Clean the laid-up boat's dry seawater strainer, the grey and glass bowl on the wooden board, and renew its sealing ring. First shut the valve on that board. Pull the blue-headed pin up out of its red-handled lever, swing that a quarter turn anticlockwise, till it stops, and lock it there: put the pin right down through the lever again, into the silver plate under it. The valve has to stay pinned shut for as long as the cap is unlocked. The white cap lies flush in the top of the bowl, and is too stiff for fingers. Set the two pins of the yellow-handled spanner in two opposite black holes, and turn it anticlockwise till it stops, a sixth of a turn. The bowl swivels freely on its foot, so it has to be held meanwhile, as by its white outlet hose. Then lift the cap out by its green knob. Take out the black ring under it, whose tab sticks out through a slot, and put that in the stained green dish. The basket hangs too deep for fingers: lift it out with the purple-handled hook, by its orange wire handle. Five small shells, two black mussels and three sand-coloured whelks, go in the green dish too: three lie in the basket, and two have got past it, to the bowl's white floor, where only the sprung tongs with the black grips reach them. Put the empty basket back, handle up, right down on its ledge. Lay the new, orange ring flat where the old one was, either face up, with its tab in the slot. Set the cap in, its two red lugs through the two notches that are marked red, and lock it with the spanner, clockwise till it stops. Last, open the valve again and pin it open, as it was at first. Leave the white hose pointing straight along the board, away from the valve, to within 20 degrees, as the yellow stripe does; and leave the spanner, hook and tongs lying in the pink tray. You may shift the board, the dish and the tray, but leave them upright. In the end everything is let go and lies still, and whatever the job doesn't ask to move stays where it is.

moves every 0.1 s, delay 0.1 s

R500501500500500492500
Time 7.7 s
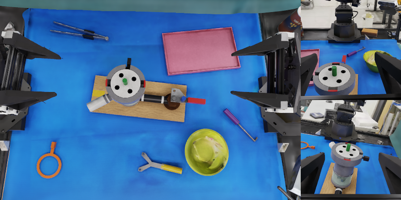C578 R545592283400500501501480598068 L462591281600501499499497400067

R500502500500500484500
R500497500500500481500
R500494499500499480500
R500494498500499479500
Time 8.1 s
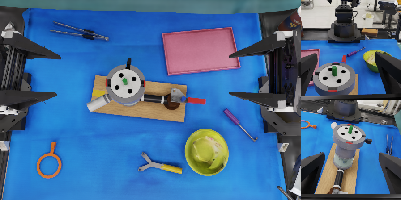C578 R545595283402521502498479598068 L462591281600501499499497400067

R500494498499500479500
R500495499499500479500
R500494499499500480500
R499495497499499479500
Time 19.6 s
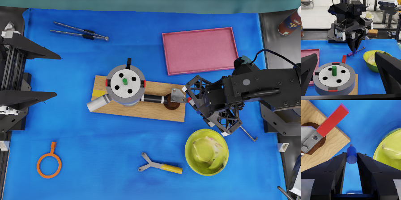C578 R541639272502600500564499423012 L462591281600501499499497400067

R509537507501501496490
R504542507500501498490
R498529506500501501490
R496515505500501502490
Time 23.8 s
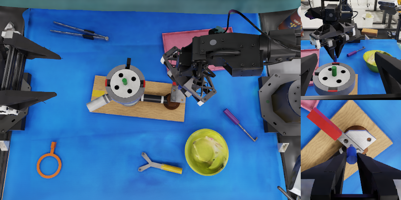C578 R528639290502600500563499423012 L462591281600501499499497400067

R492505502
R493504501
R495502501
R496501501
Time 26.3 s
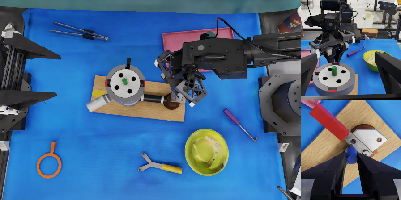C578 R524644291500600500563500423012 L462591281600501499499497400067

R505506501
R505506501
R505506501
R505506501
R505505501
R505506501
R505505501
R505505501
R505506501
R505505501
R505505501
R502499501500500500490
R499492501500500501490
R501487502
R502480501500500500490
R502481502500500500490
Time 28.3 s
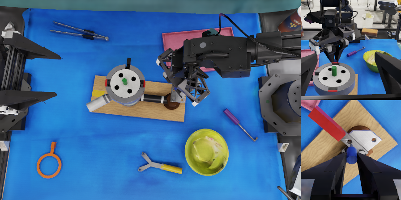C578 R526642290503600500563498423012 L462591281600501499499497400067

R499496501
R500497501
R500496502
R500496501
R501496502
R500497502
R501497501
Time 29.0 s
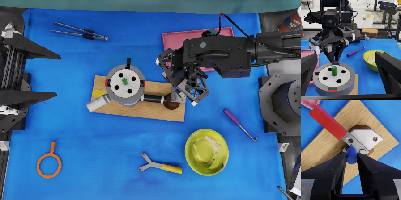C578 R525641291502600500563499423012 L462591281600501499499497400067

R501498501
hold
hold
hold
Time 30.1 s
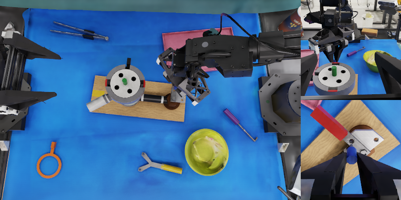C578 R525642291501600500563500423012 L462591281600501499499497400067

R501509500
R500510500
R501511499
R501512499
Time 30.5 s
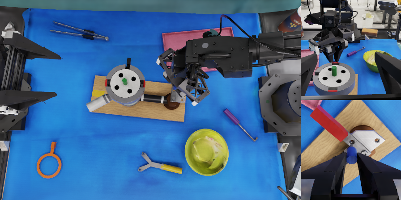C578 R525643291500600500563500423012 L462591281600501499499497400067

R501511500
R501509499
R501507500
R501507500
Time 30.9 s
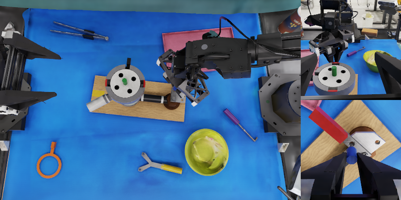C578 R525644291500600500563500423012 L462591281600501499499497400067

R501507499
R501507500
R500505500
R500503500
hold
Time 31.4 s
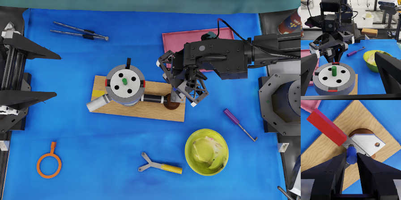C578 R525645291501600500563499423012 L462591281600501499499497400067

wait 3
R499503500
R499505500
R499508500
R500509500
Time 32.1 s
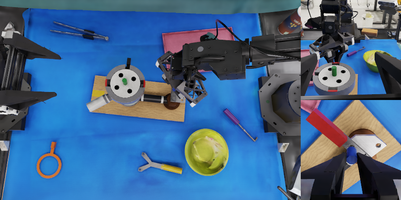C578 R525647291501600500563499423012 L462591281600501499499497400067

R499507500
R500503500
hold
hold
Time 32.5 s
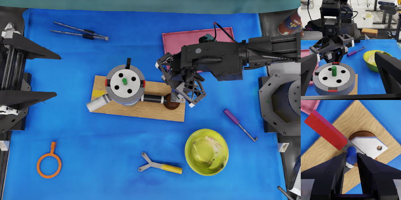C578 R525648291502600500563499423012 L462591281600501499499497400067

R500501500500500500514
R500501500500500500513
R500501499500500500510
hold
hold
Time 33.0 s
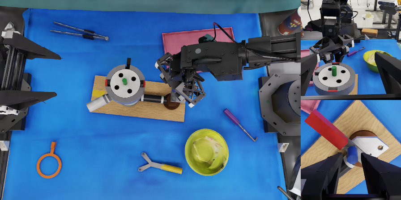C578 R525649291502600500563499423023 L462591281600501499499497400067

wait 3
R496491500500500502500
R492483501500500504500
R496475500500500502500
R500468500500500500500
R501474500
R497482501
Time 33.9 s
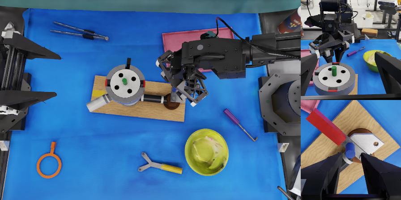C578 R526644291504600500563497423023 L462591281600501499499497400067

R495488501
R495489501500500503500
R495489500500500503500
R495490501500500503500
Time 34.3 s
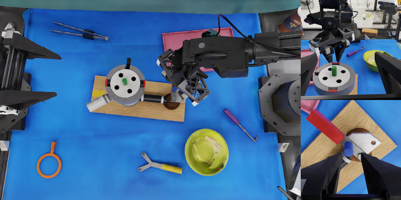C578 R526643291504600500563497423023 L462591281600501499499497400067

R496492501
R497495501
R499497500
hold
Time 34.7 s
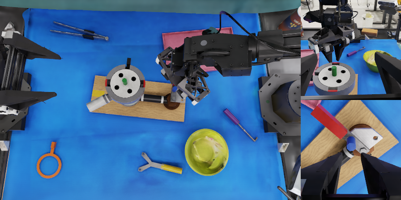C578 R525640291502600500563498423023 L462591281600501499499497400067

hold
hold
hold
R498495491501493502500
R496489481501487503500
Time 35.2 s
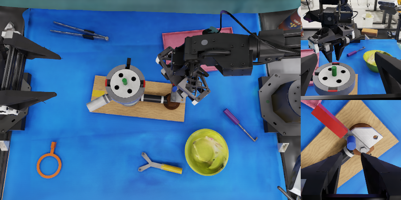C578 R525640291502600500564499423023 L462591281600501499499497400067

R497491475501480503500
R499495472501477503500
R500500474502476502500
R501504476502476502500
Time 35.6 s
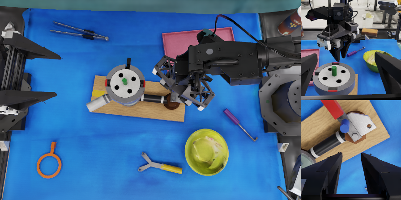C578 R524637284497600500579502439023 L462591281600501499499497400067

R502507476503476502500
R502508476503476502500
R502508476503476502500
R502508476503476502500
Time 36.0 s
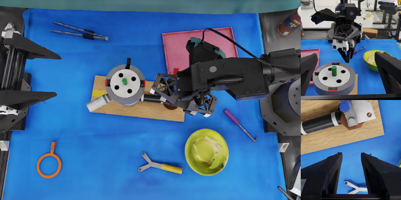C578 R523637277493600502593507465023 L462591281600501499499497400067

R502508476504476503500
R502509476504476503500
R502508475504476502506
R503508476504476502506
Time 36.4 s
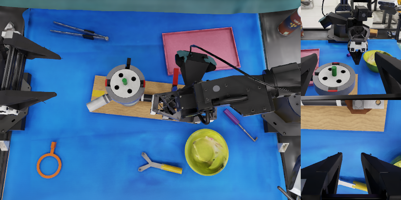C578 R522639270489599503599511493024 L462591281600501499499497400067

R503509477505477502505
R502510477505476502500
R502510476505476502500
R502511477506476501500
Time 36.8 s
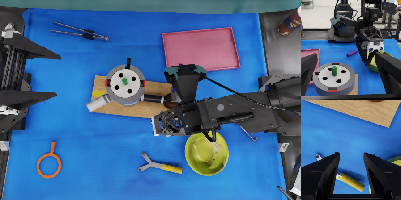C578 R521640263484599503596515522030 L462591281600501499499497400067

R502512477506476501500
R503514476506476501500
R503514477507476501505
R503515476507476500505
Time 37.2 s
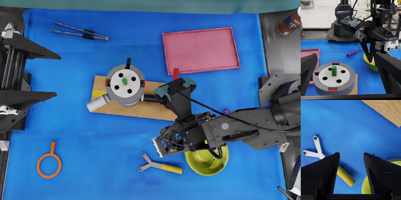C578 R520640255479598504586517549031 L462591281600501499499497400067

R503515477508476500500
R502515477508477501500
R501513476508476502500
R501513476508476501500
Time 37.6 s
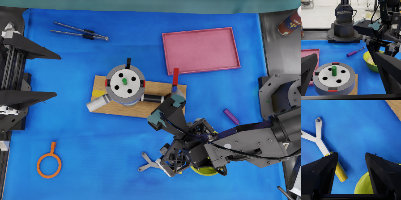C578 R520643248476597506569513572034 L462591281600501499499497400067

R501513476508476501500
R500513476508477501500
R499513476508477502500
R498513477508478502500
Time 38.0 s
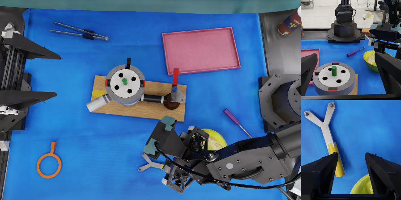C578 R520645242472596507546507589034 L462591281600501499499497400067

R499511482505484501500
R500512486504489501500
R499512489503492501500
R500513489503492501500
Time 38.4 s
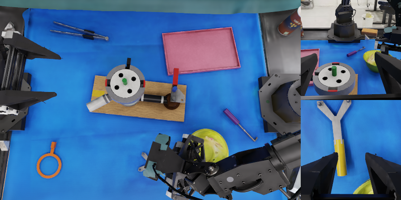C578 R520647237469595507530502595034 L462591281600501499499497400067

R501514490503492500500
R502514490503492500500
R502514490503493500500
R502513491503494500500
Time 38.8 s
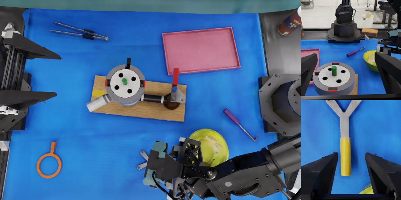C578 R519650235468594507523500597034 L462591281600501499499497400067

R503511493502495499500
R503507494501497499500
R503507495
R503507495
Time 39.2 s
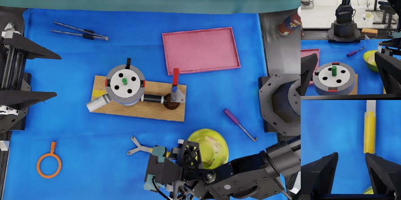C578 R519651234467594508520499598034 L462591281600501499499497400067

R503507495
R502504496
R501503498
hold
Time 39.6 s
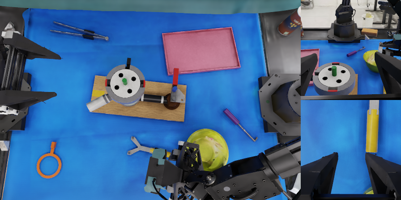C578 R520652233468594508519498598034 L462591281600501499499497400067

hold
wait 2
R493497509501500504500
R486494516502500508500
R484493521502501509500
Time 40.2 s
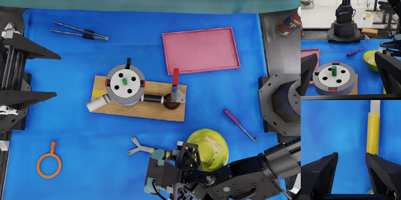C578 R518652233466594508517498598034 L462591281600501499499497400067

R488493520502502506500
R489495519501503506500
R490497516500502505500
R491498514500501505500
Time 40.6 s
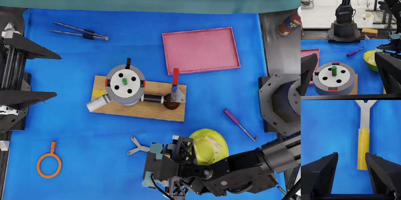C578 R514652238459591510518497598034 L462591281600501499499497400067

R492498514500502504500
R493499514500502504500
R494500513500502503500
R494501513501502503500
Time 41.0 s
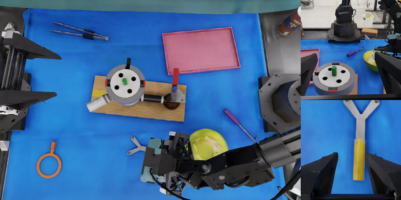C578 R511652240454588510518498598034 L462591281600501499499497400067

R495501513501502502500
R498502511
R500503509
R501503508
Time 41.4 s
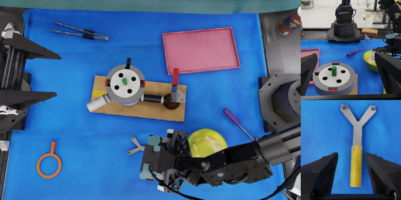C578 R509652242452587511518498598034 L462591281600501499499497400067

R501503507
R501503507
R501502507
R501502506
R501502505
hold
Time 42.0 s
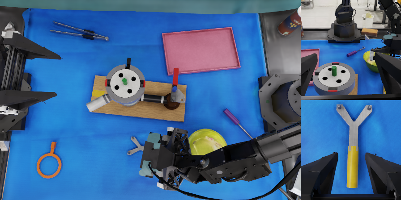C578 R510653243452587511519498598034 L462591281600501499499497400067

hold
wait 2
R500510501500501499500
R500518503
R500519503501501498500
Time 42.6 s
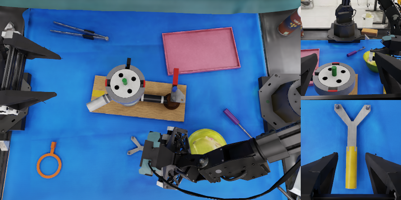C578 R510654244453587512520498598034 L462591281600501499499497400067

R499517502
R499516501
R498514500
R499510500500501500500
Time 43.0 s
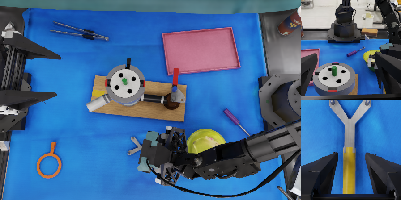C578 R509660244454588513521497598034 L462591281600501499499497400067

R500509501
R499508500500500501500
R500509500
R500510500
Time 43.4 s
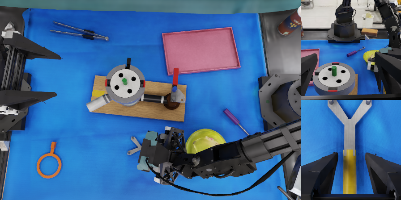C578 R509663245454588513522497598034 L462591281600501499499497400067

R500507499
R499504499499500501500
R499502499
hold
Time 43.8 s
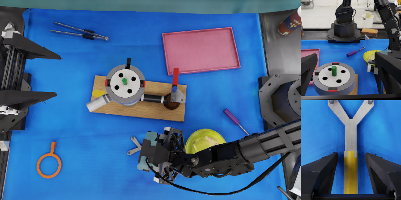C578 R508665244453587512522498598034 L462591281600501499499497400067

hold
hold
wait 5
R500500500500500500465
R500500501500500500465
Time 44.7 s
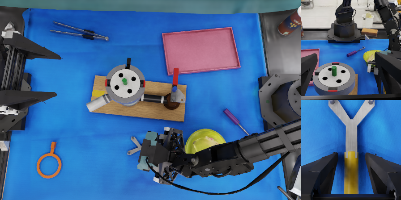C578 R508665244452587512522498598027 L462591281600501499499497400067

R500500500500500500480
R501500500500500500484
R500500500500500500484
R500500500500500500484
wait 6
R500485501500502500490 L500501500500500505500
R499470502500504500490 L500501500500500510500
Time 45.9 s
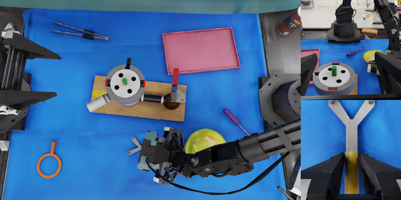C578 R508665244453587512522498598016 L462592281600502499499497400067

R497457502499506500490 L500499501500500512500
R493457498498504502490 L500496501501500509500
R493454499497507502490 L500496501501500509500
R493452503498510502490 L500496502501499510500
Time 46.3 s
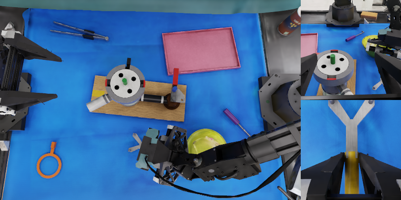C578 R509657246456589516528497596016 L461593281599516498498496400067

R492446504498512502490 L500497502501499512500
R492455503498509502490 L501497502501499509500
R493455504498510502490 L501498502501499510500
R493452505498511502490 L501497501501500511500
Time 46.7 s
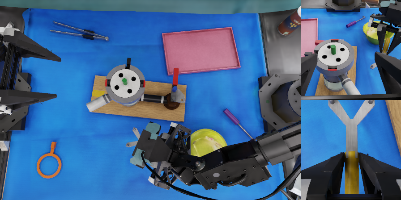C578 R508645248460589521540496592016 L461594281596529498499497400067

R493445507498513502490 L500497501500500513500
R493455505498510503490 L500497500500500509500
R493455506498510503490 L500497502500499509500
R493452506498511503490 L500497502501499511500
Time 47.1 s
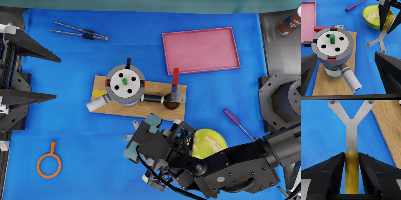C578 R507633250464590526551495586016 L461594281591542498499497400067

R492445507498513504490 L501497502501499512500
R494455506498510504490 L501497501500500509500
R493456512498510504490 L500498499500500509500
R491456518499512504490 L500500499500498510500
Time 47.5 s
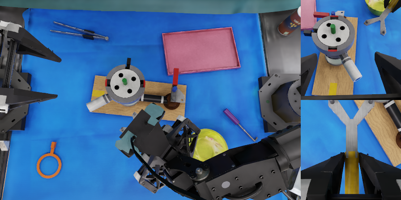C578 R506621252467589531562496578016 L461595281584554498500497400067

R490453524499514504490 L500502498500498511500
R492464519499510503490 L500500497501499508500
R491478525500510502490 L499507495501495505500
R490488532502511501490 L499516492501491504500
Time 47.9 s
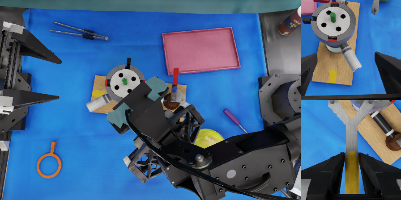C578 R504610259470589534572498569016 L461597281577564501504497400067

R489491540502513500490 L499523488502490504500
R491492533502510501490 L498520493503492504500
R494507523502509501490 L498523494504491504491
R496521514502508501490 L498527496504487504491
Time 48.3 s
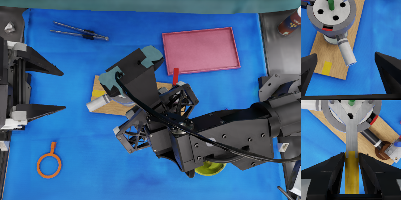C578 R501609271476588540581496558016 L460603277573568510517496402065

R498532511502508500490 L497531492505488504495
R496521507501505501490 L498533492506486503490
R495508505501502503490 L500531493506485502490
R494499502501501504490 L501526495506487501495
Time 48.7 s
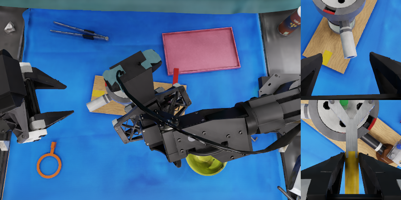C578 R500617274479588543585496552016 L460614274566571525536499407052

R496498501 L503521497504491499500
R498498501 L505517500503493498500
R498498500 L505514502502495498500
R499498500 L505511501502496498500
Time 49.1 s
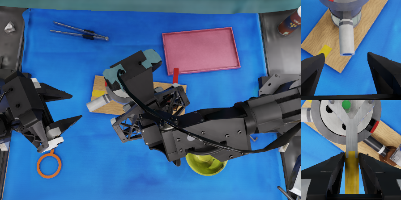C578 R499617274477587543586498551016 L461622272562570535548501412050

R499498501 L503509501502497498500
R499498500 L503506501501498498500
R499498500 L502506501501498498500
L503505502501497498500
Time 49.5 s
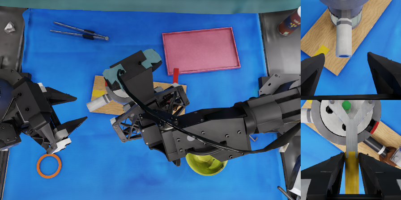C578 R499617274477587543586498551016 L463626271562569537551500414050

L502506502502497498500
L501503502
hold
L499499503
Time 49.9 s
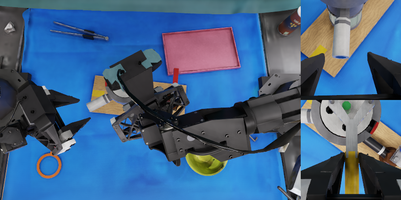C578 R499617274477587544586498551016 L464628271562568539554500416050

L499498503
L498499503
L499498502
L499498501
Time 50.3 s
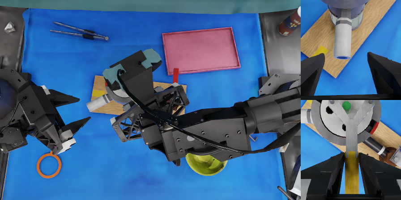C578 R499617274477587544586498551016 L464628272562568540554501416050

L500498501
hold
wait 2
L504503506500503501500
L508506510500505501500
